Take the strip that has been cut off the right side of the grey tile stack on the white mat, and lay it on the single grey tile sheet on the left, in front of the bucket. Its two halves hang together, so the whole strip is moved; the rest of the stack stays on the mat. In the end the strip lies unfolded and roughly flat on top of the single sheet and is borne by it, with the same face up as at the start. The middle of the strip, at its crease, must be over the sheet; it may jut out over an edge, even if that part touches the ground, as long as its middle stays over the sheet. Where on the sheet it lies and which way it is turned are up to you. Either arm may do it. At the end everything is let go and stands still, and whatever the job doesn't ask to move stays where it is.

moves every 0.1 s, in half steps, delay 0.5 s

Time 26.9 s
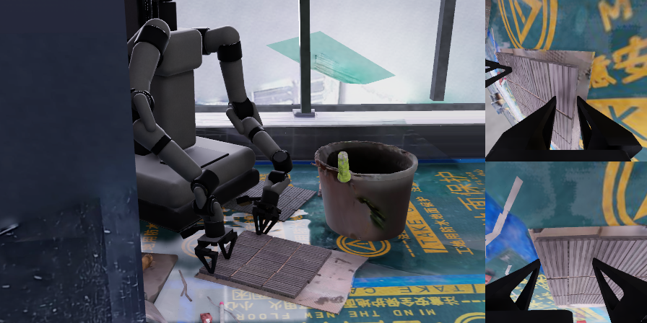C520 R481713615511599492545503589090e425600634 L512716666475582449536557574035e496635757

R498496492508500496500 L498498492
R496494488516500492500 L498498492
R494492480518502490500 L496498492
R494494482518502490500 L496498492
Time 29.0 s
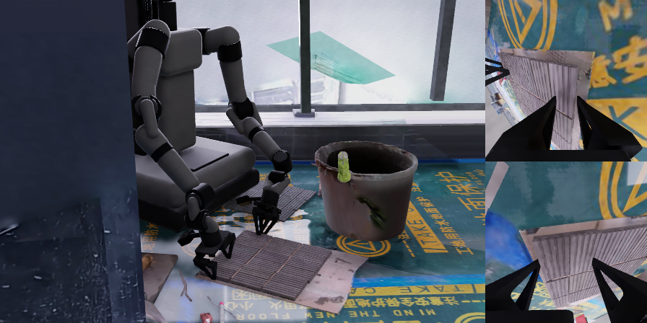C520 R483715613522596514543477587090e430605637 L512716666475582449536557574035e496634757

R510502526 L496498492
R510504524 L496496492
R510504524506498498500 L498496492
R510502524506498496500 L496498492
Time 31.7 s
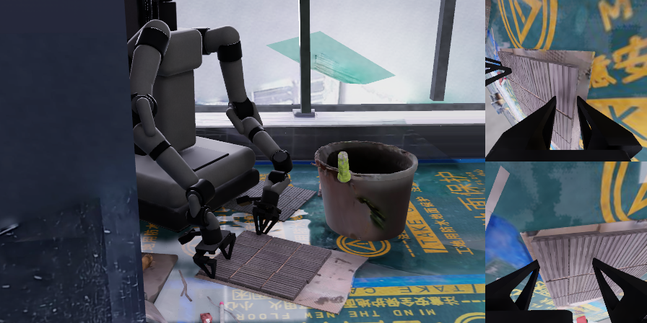C520 R482715614518598505545487588091e427603635 L512716666475582449536557574035e496634757

R522488518 L496496492
R522490516 L496498492
R522492516 L496498492
R522492516 L496496492
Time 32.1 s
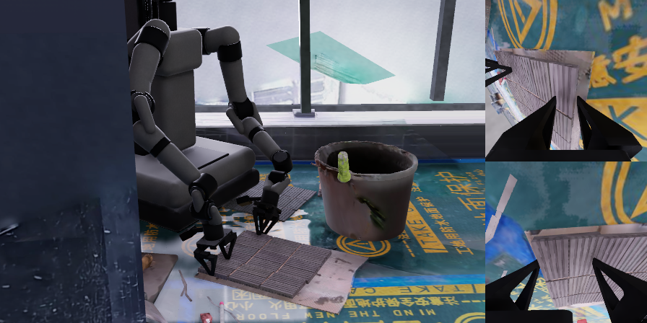C520 R482714615513599497545497589091e425601635 L512716666475582449536557574035e496634757

R522492516 L496496492
R522492516 L496496492
R522492516 L496498492
R522492516 L496498492
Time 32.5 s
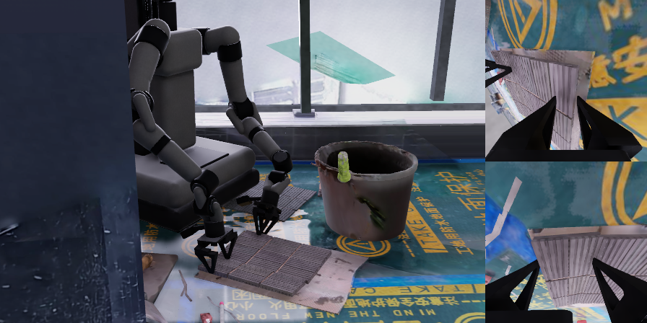C520 R481713615511599492545502589091e425600634 L512716666475582449536557574035e496634757

R522492516 L496498492
R522492516 L496498492
R522492516 L496496492
R522492516 L496496492
R522492516 L496498492
R524490518496498500500 L496496492
R524486518488498504500 L496496492
R524484518486498504500 L496496490
R524484520488498502500 L496496492
R526486520488498502500 L496498492
R524488522486498504500 L496496492
R524488522486498504500 L496496492
R524490522486498504500 L496496490
R524490522486498504500 L496498492
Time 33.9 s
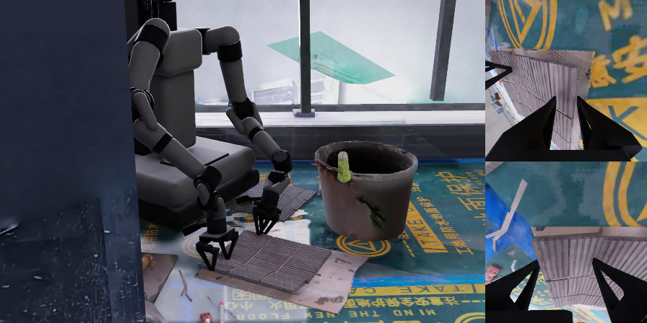C520 R481712615506598482545514588091e425599634 L512716666475582449536557574035e496634757

R524492524486498504500 L496496492
R524494522 L496498492
R524496520 L496498492
R524496520504500494500 L496498492
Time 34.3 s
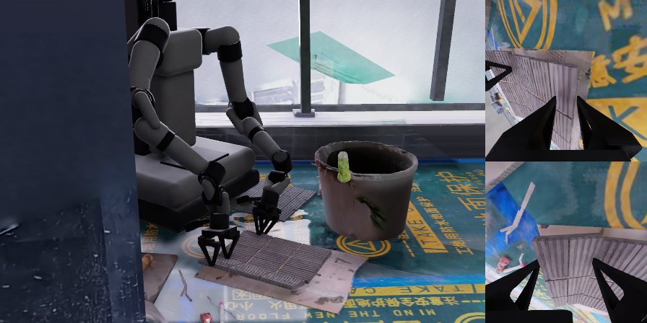C520 R482710616499595469543529586091e425599634 L512716666475582449536557574035e496634757

R524496520504500494500 L496498492
R522496520504498496500 L496498492
R524496520504498496500 L496498492
R524496520504498496500 L496496492
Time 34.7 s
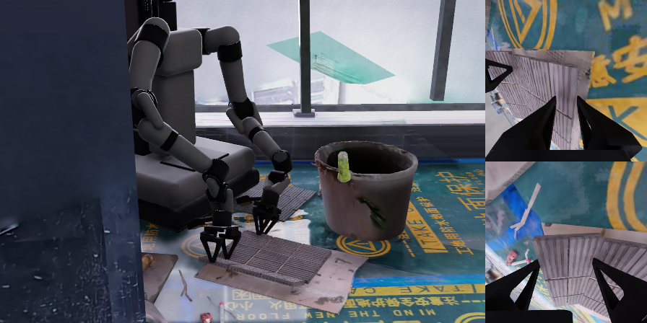C520 R482709616495592462541537583091e426599635 L512716666475582449536557574035e496634757

R524496520504498494500 L496496492
R524496520504498494500 L496498492
R524496520504498496500 L496496492
R524496522504498496500 L496496492
R524496520504498494500 L496498492
R524496520504498494500 L496496490
R524496520504498496500 L496496492
R524496520504498496500 L496498492
R524496520504498494500 L496496492
R524496520504498494500 L496498492
R524496520504498496500 L496496492
R524496522504498496500 L496496492
R524494524504498494500 L496498492
R524492524504498494500 L496498492
R524490526504498496500 L496498492
R524492526504500496500 L496496490
R524492526504498496500 L496496492
R524492526506498494500 L496498492
R524492526506498494500 L496496490
R522492526506498496500 L496498492
R522492526504498496500 L496498492
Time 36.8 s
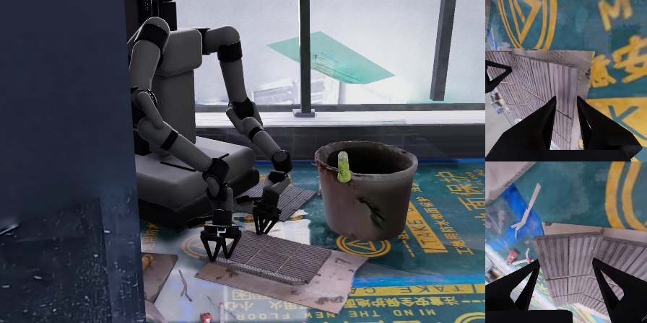C520 R482709616495592461542537583091e426599634 L512716666475582449536557574035e496634757

R524494526504498496500 L496498492
R522496524506498496500 L496498492
R522496524506498494500 L496496492
R522496524506498494500 L496496492
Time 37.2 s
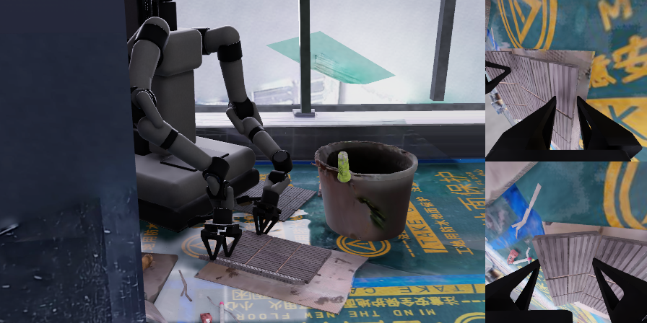C520 R482708617495592461542537583091e426598634 L512716666475582449536557574035e496634757

R522496524506498496500 L496498492
R522498524506498496500 L496496490
R522498524506498494500 L496496492
R522498524506498494500 L496498492
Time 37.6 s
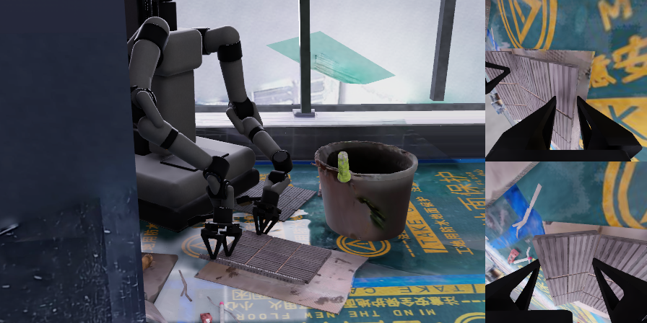C520 R482707617495592461542537583091e426598634 L512716666475582449536557574035e496634757

R522498524506498496500 L496498492
R522498524506498496500 L496498492
R522498524506498494500 L496498492
R522498524506498494500 L496496492
R522498524506498496500 L496496492
R520502520506498496500 L496496490
R520506518506498494500 L496498492
R522508516512498492500 L496498492
R520508516516498490500 L496498492
R520508516522498486500 L496496490
R520506514528498484500 L496496492
R518508516530500482500 L496498492
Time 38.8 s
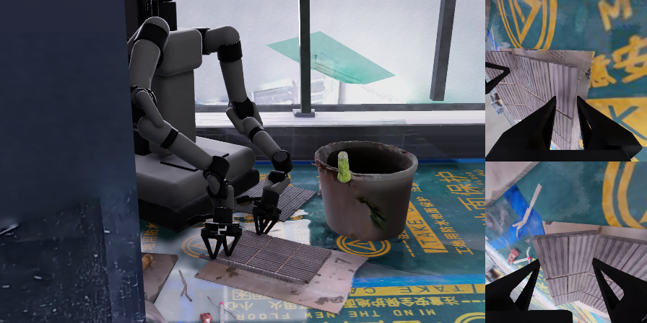C520 R482707617495592461542537583091e426598634 L512716666475582449536557574035e496634757

R520506516528500484500 L496498492
R518506516528498484500 L496498492
R518506516528498484500 L496496492
R518506516526498484500 L496496492
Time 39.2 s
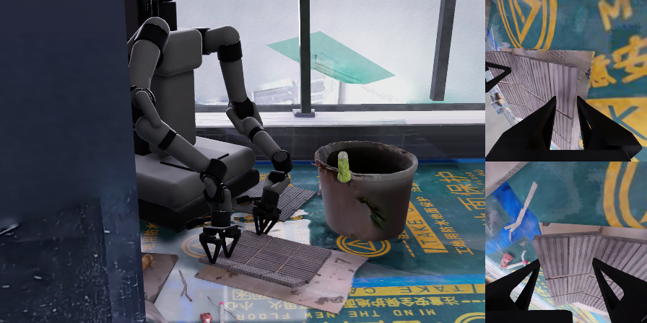C520 R482710616501596473543524587091e425598634 L513716666475582449536557574035e496634757

R518508516526498484500 L496496492
R520508514524498486500 L496496492
R520506516522500488500 L496498492
R514500512516498490500 L496496490
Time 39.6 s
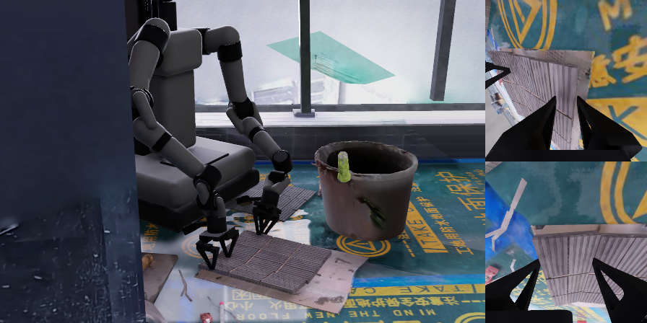C520 R482711615509599488545507589091e424599634 L513716666475582449536557574035e496634757

R506496508514498490500 L496498492
R502498498510500492500 L496498492
R496502488506500496500 L496498492
R496508488 L496498492
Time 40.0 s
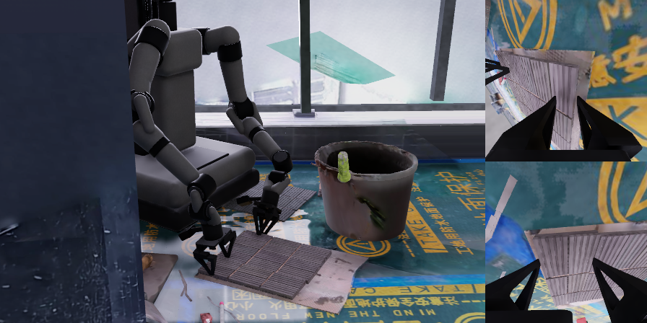C520 R481714615517598505545488588091e425601635 L513716666475582449536557574035e496634757

R496510486 L496498492
R496512486 L496498492
R496516488 L496496492
R494512490 L496498492
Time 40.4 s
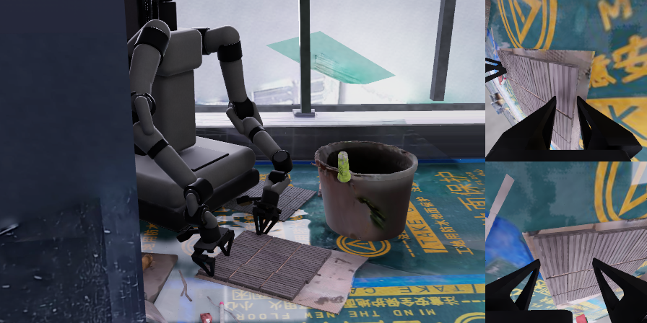C520 R481713614521597512544479587091e426602635 L513716666475582449536557574035e496634757

R496512492494500500500 L496496492
R496510494492500500500 L496496492
R498510494492500500500 L496498492
R500510500494502500500 L496496492
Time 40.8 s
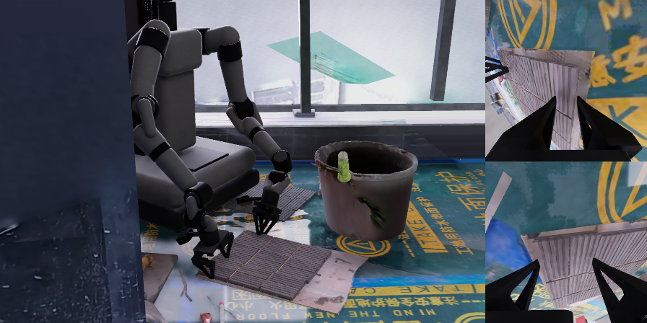C520 R481715614522597514543477587090e428604636 L513716666475582449536557574035e496634757

R502508504 L496498492
R504508508 L496496492
R504506508 L496496492
R506506510 L496496492
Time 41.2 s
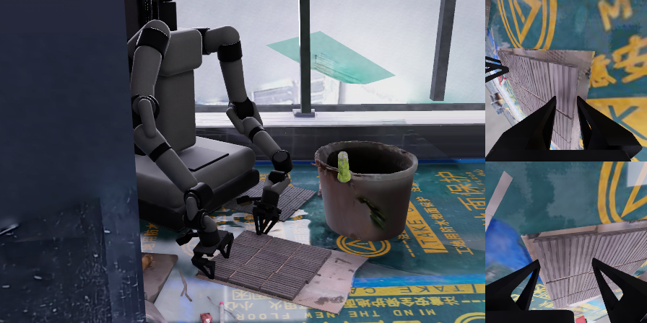C520 R481715614522597514543477587089e428604636 L513716666475582449536557574035e496634757

R508506514 L496496492
R510506516 L496498492
R512504518 L496496490
R510504518 L496498492
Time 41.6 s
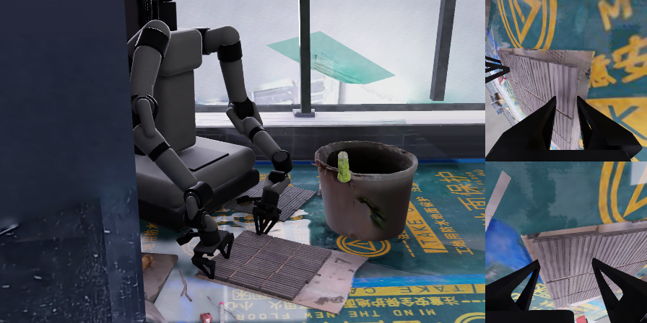C520 R481715614521597512544480587089e428604636 L513716666475582449536557574035e496634757

R510504518 L496498492
R510504518 L496496492
R510504518 L496496492
R510504518 L496498492
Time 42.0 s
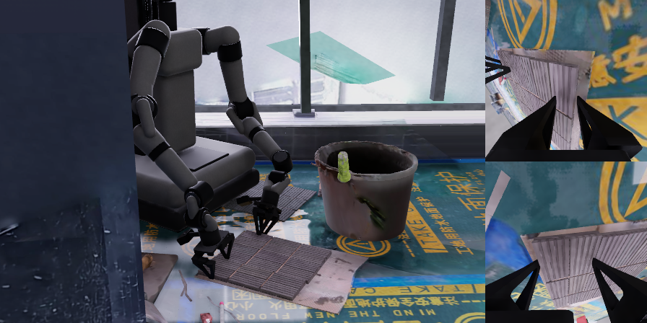C520 R481715614521597511544481588090e427604636 L513716666475582449536557574035e496634757

R510504518 L496498492
R510504518 L496496492
R510504518 L496496492
R510504518 L496498492
R510504518 L496498492
R510504518 L496498492
R510504518 L496498492
R510504518 L496498492
R508508520498498500500 L496498492
R508512520494498502500 L496498492
R506514522494498502500 L496498492
R504512522496500502500 L496498492
R504510520496500502500 L496498492
R504508520494498504496 L496496492
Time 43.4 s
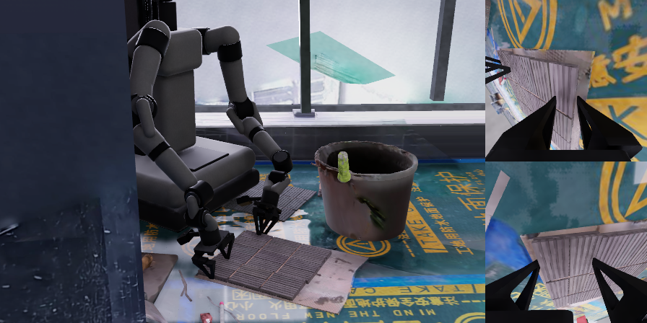C520 R481715614521597509544482588090e427604636 L513716666475582449536557574035e496634757

R504508520492498504493 L496498492
R502506518490498506493 L496498492
R502506518488498506490 L496498492
R502504518486498508490 L496496492
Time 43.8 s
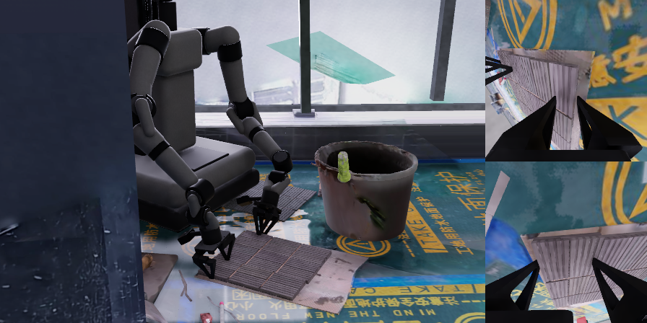C520 R481716615519598505545487588090e426603636 L513716666475582449536557574035e496634757

R502504518484498508490 L496496492
R502504520484498510493 L496498492
R502504520484498510493 L496498492
R500504520484498510493 L494496492
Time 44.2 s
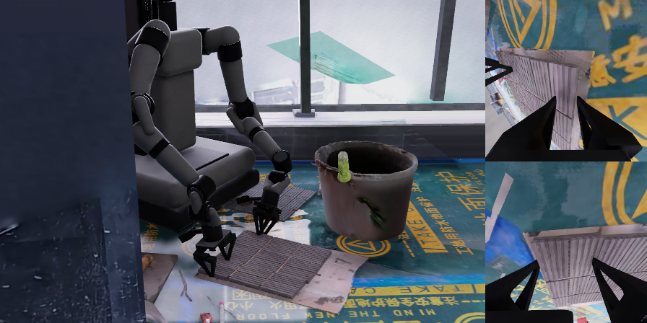C520 R481715614516599498545494589090e425602635 L513716666475582449536557574035e496634757

R500506522484498508490 L494496490
R498506522484498508490 L496498492
R498506522484498510490 L494496492
R498506522484498510490 L494496492
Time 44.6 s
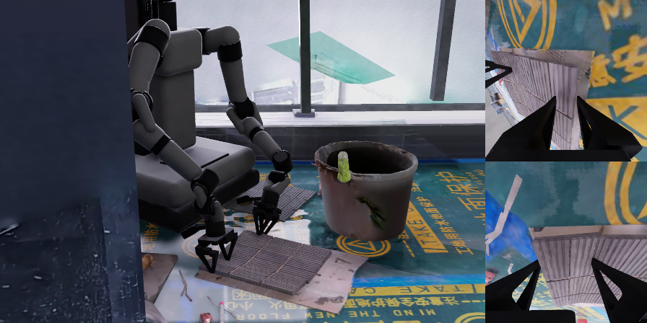C520 R482713614509598485545509589088e424600634 L513716666475582449536557574035e496634757

R496510522492498506495 L494498492
R496514522500498502495 L494498492
R496516522502498502495 L494496492
R496516522502498502505 L494498492
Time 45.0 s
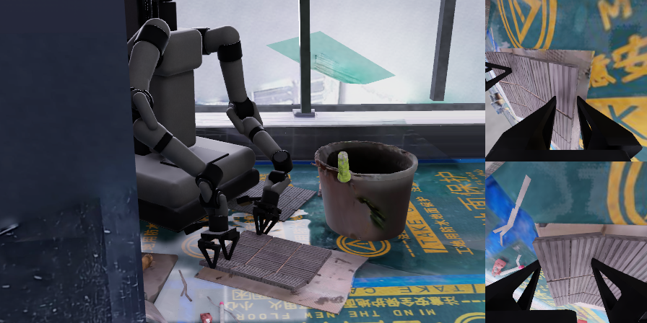C520 R482711614504596474545522587086e424599634 L513716666475582449536557574035e496634757

R496516522 L494498492
R496516522 L494496492
R496516522 L496496492
R496516522 L494498492
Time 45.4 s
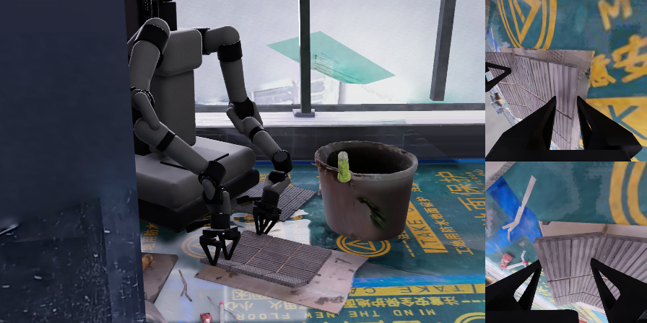C520 R482710614501595468544528585084e425599634 L513716666475582449536557574035e496634757

R496516522 L494498492
R496516522 L494496492
R496516522 L494496492
R496516522 L494498492
R496516522 L494498492
R496516522 L494496492
R496512524494498506500 L494498492
R498508524488498510500 L494498492
R498508526484498510500 L494496492
R496510526486498510500 L494496492
R496510526486498510504 L494498492
R496510526486500510500 L494498492
R494510526486500510490 L494496492
R494512526486500510490 L496496492
R494512526486500510504 L494498492
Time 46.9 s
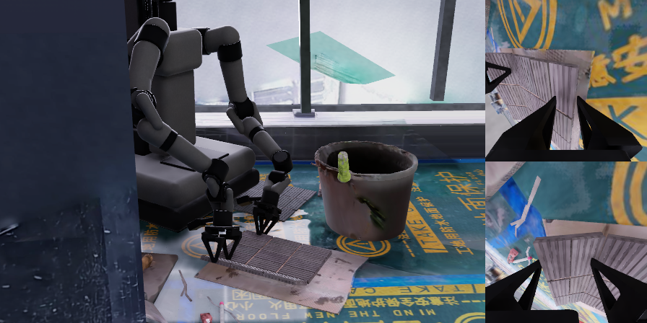C520 R483709615497591458542539582084e426600635 L513716666475582449536557574035e496634757

R500500500500500500500 L494498492
R500500500500500500500 L494496492
R494510494 L494496490
R496506496 L494498492
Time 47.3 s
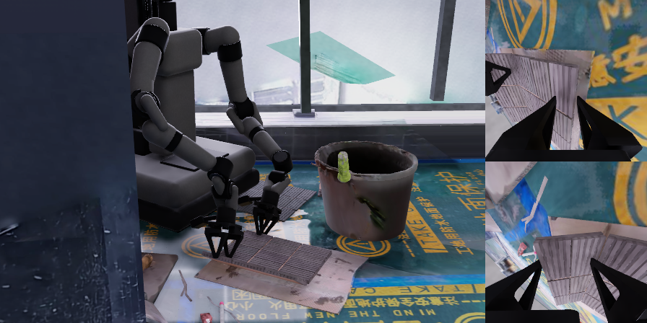C520 R484707616491585447539552576082e428601636 L513716666475582449536557574035e496634757

R498506496 L494496492
R498506498 L494496490
R496510504 L494498492
R494514510 L494496490
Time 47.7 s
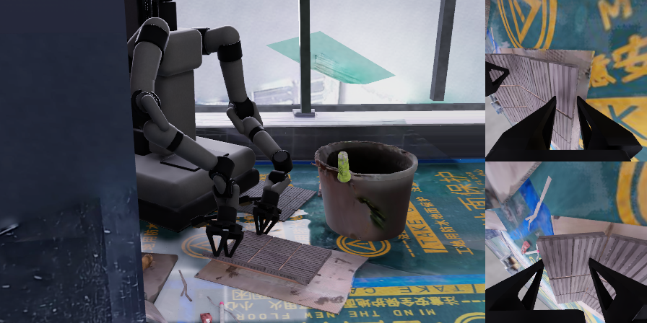C520 R484706615490583445539554575077e429601636 L513716666475582449536557574035e496634757

R494516514500500500507 L496496490
R492518516 L494498492
R492518516498500500500 L494498492
R494516516496500502500 L496496490
R494516518494502504506 L494496490
R494514518492502506500 L494498492
R494514520490500506500 L494496492
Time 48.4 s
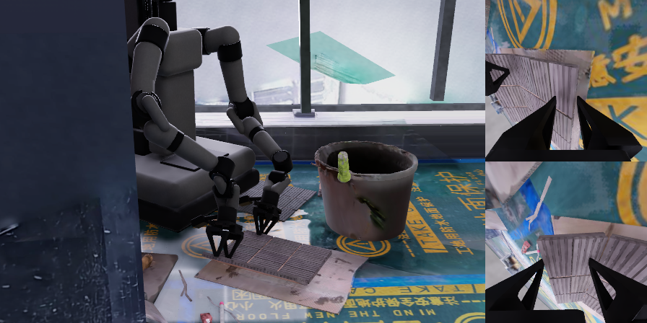C520 R484706615490583445538555574077e429602636 L513716666475582449536557574035e496634757

R494516522490500506500 L494496490
R494516522492502506500 L494496490
R494516522492502506500 L494496492
R494516524492502506500 L494498492
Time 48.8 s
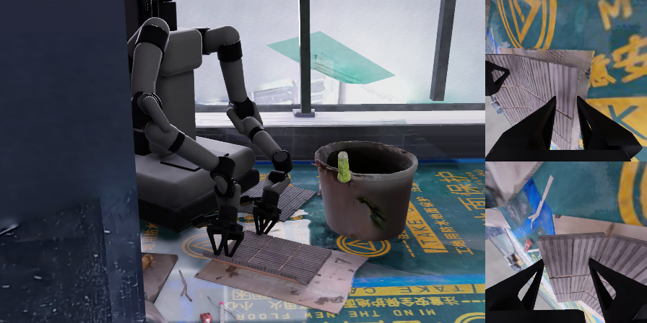C520 R484706616489580440537559572077e430602637 L513716666475582449536557574035e496634757

R492516526492502508500 L494496492
R492516526492502508505 L496496492
R492518526492502508500 L494496492
R490518526494500506500 L494496492
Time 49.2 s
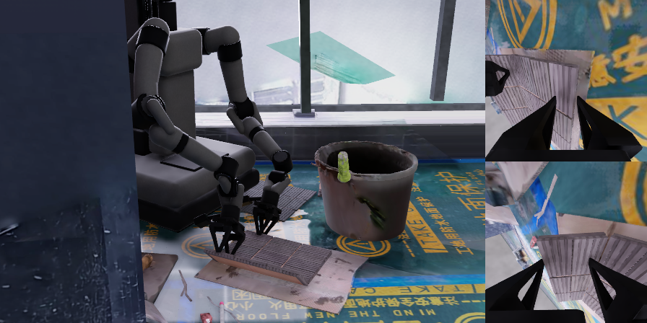C520 R485705617486573433535567566077e432604638 L513716666475582449536557574035e496634757

R492518526494500506500 L494498492
R490520526496500506500 L494498492
R490520526498500506500 L494496490
R490520524 L494496492
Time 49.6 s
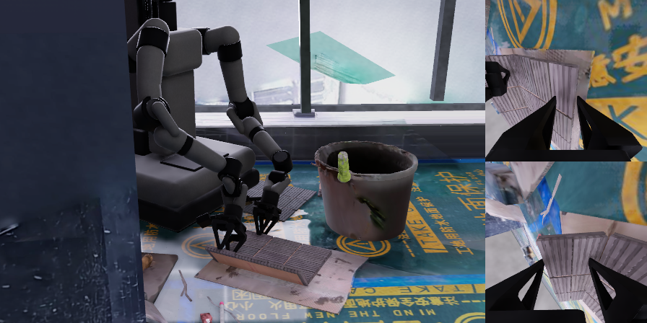C520 R486704618482565426532575558077e435607641 L513716666475582449536557574035e496634757

R488522524e508504506 L494496490
R488522522e506502506 L494498492
R488522524508502502500 L494496492
R488522522508502502500 L494496490
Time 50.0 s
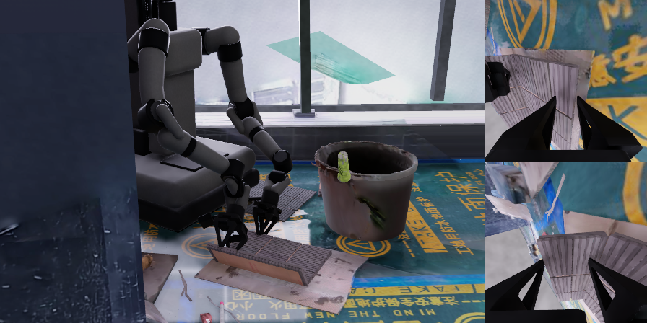C520 R486703618480560422530579553076e437608642 L513716666475582449536557574035e496634757

R488522522508502502500 L494498492
R488522522508502502500 L494496492
R488522522508500502500 L494496492
R488522522508500502500 L494498492
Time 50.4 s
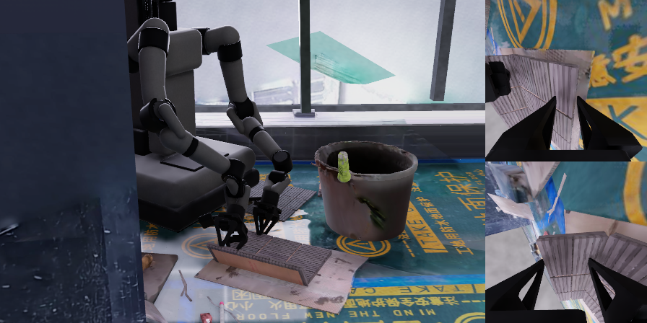C520 R486703619480558421529581552076e438608643 L513716666475582449536557574035e496634757

R488522522508502502500 L494498492
R488522522508502502500 L494496492
R488522522508500502500 L494496492
R488522522508500502500 L494498492
R490520524508502502500 L494498492
R492520526508502502500 L494496490
R496518528508502502509 L494496492
R498516532508500502500 L494498492
R500514536508500502500 L494496492
R504512538510500500500e516494506 L494498492
R506510542512500500500e516488504 L494496490
R508510540514500498500 L494496492
R506512538514500496500 L494496492
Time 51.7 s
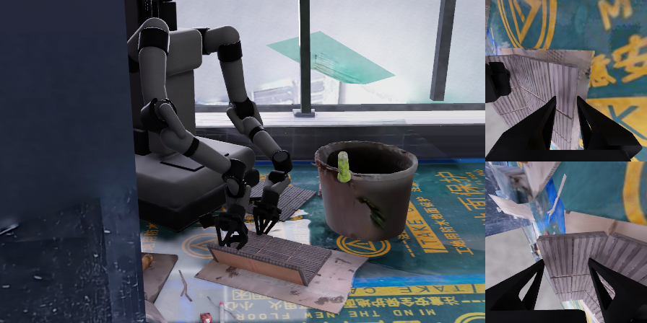C520 R486703619479558421529581551076e439608643 L513716666475582449536557574035e496634757

R506510538516500496500 L494496490
R506510538518500496500 L494498492
R506510538518500494500 L494496492
R504512536518500494500e504484496 L494496490
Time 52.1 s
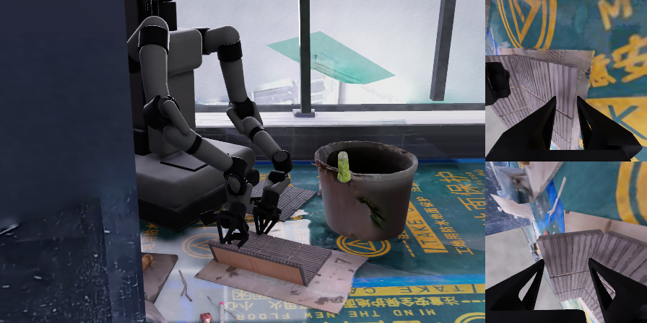C520 R487702621479558422528580552077e441606643 L513716666475582449536557574035e496634757

R502512534520500496500e506480496 L494498492
R502512532518500496500 L494496492
R500512532518500496500 L494496492
R498512530518500496500 L494496492
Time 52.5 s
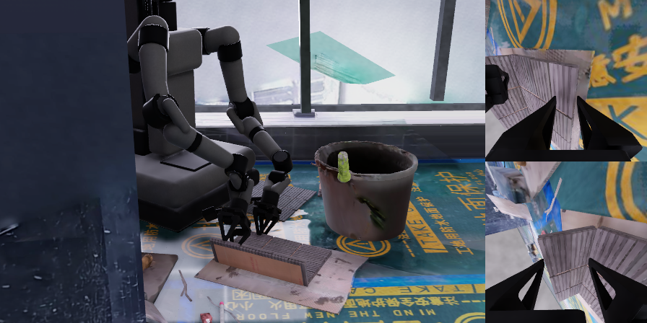C520 R489701624480562424530577556077e441604642 L513716666475582449536557574035e496634757

R496512524516502496500 L494498492
R490514514512502498500 L494498492
R486514508512504500500 L494496492
R482514504512504500500e498488496 L494496492
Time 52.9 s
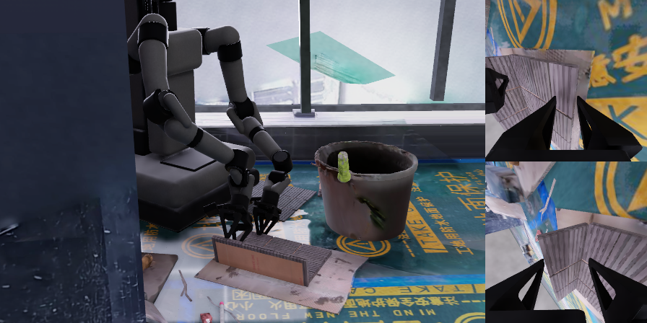C520 R491700627483568429532572562077e441601641 L513716666475582449536557574035e496634757

R484514504508504500500e500490496 L494496490
R482514504506504500500 L494498492
R482514506508504500500 L494498492
R482514506510502500500 L494496492
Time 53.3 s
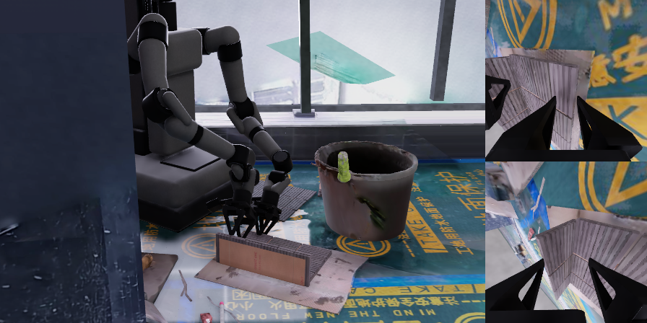C520 R494699632486574435533566568077e441600640 L513716666475582449536557574035e497634757

R482514506510502500500 L494496492
R482514504508502502500 L494496490
R482514504506504502500 L494498492
R482514504 L494496492
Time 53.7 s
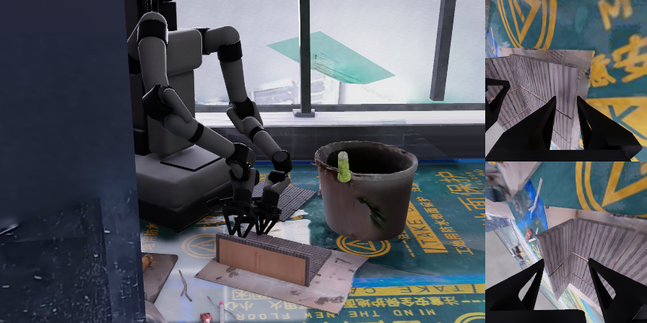C520 R494699632487576437535563569077e441598640 L513716666475582449536557574035e497634757

R482516504 L494498492
R482516504 L496496492
R482514504 L494496492
R480516504 L494496490
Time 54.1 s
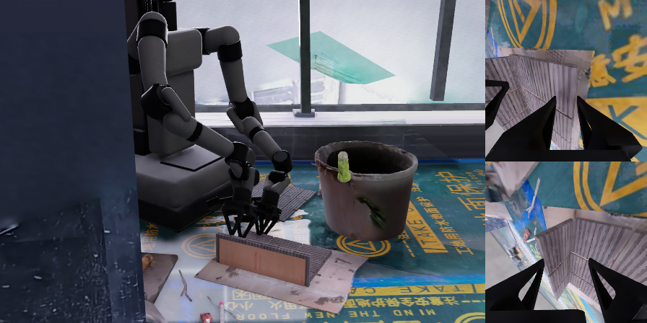C520 R494699632488578439535561571077e440597639 L513716666475582449536557574035e496634757

R482516504 L494496492
R482516504 L494496492
R480516502 L494496492
R482516504 L494498492
R482516504 L494498492
R480516504 L494496492
R482506506512502498514 L498468498
R484496510520502494507 L502440506
R486488504520504494500 L504424514
R482488476506506498500 L502454516
R490482460504506498500 L506466532508502496500
R496476462508504494500 L504456542512504496500
R500472460510506492500 L508436540510506494500
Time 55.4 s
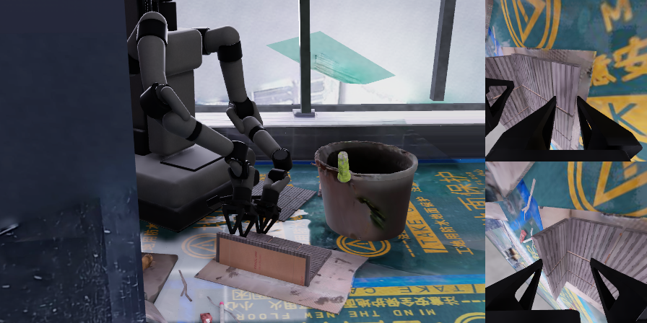C520 R495699636491583445536554576085e440596638 L512712666475582449535557574035e496634759

R500476460504506494500 L510460532508504494500
R510482446502504494493 L512462532508502494500
R518486438506502494493 L512450540512502494500
R524484422504504494500 L516438542512504492500
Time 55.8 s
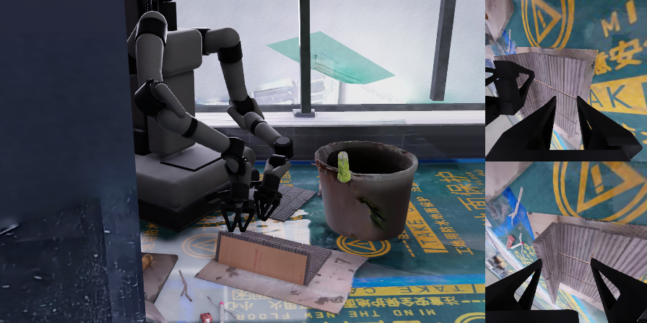C520 R494698640494590457538542582084e436594636 L513701669475583450536556575035e497634767

R516484432498504496500 L516458530508504492500
R514486438500504496491 L514458530508504492500
R520486438506502494491 L514448538512502492500
R524484424506504492495 L516438544514504492500
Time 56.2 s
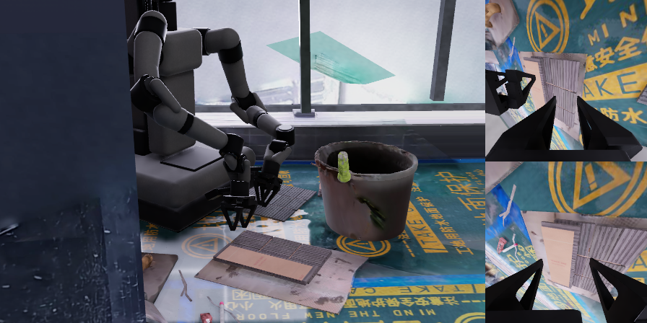C520 R496695637498595469540529587077e434590634 L513690676476587456539550578035e500630775

R512488440 L514458530508504494500
R514488446502502496490 L514460532508502492500
R520486444506502494490 L512450540512502492500
R524484428506504492495 L514440548512504492500
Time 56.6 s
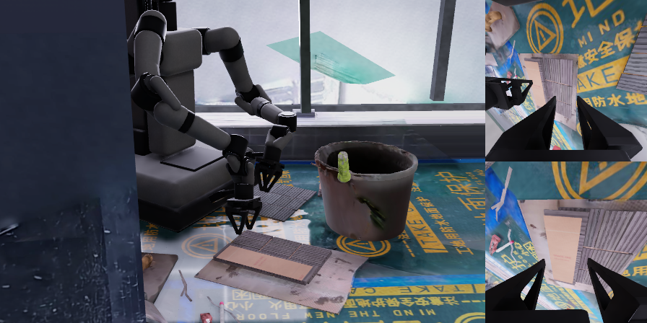C520 R501694629502597476542521588068e436589634 L516680683479590462542543580035e504625782

R510490440 L516458532508504494500
R504510456500504498492 L516464536510504494500
R506526466502502498492e516530512 L518456546510504492500
R502536462502502498500e522536516 L522446554512504490500
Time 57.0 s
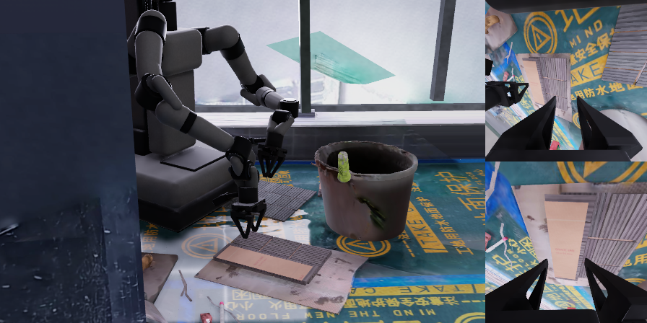C520 R505693624506598483543513589061e438590635 L518672688482593468544537582035e508618787

R490528470 L518464538510502494500
R488526478498504502500 L518468538508502494500
R494526476498504500500 L522460550508502494500
R494530474 L526456562510504492500
